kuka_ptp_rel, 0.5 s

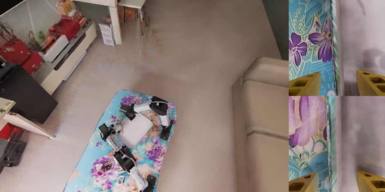R joints 6 103 60 -31 10 114, 367 -242 25, 29 -14 -95, -89 32 -32, 43. L joints -29 133 101 -33 32 79, 420 -84 37, 6 -64 -77, -89 31 -33, 43. Camera 32 241 1269, 19 -50 -84, -94 -35 0

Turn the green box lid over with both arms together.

R: PTP_REL {A1 0.00, A2 -0.02, A3 -0.05, A4 0.02, A5 0.00, A6 0.00}
L: PTP_REL {A1 -0.28, A2 -0.03, A3 -0.21, A4 0.26, A5 0.19, A6 -0.34}
